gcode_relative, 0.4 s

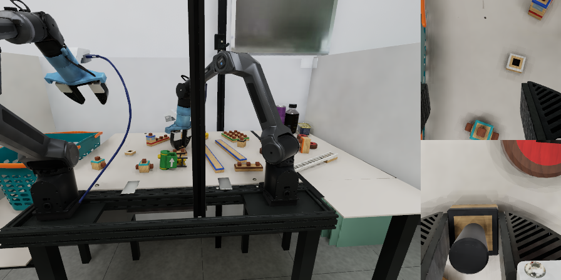R 360 3 17, 14 15 -98, 71 -70 -1, 31. L 219 272 236, 66 -7 -75, -10 -99 1, 59. Camera -494 -54 318, 95 -8 -31, -9 -100 0

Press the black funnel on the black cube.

T1 G91 G1 X4.9 Y-31.6 Z27.3 A-0.2 B-0.9 C2.8 S0.0
T2 G91 G1 X0.0 Y0.0 Z0.0 A0.0 B0.0 C0.0 S59.7
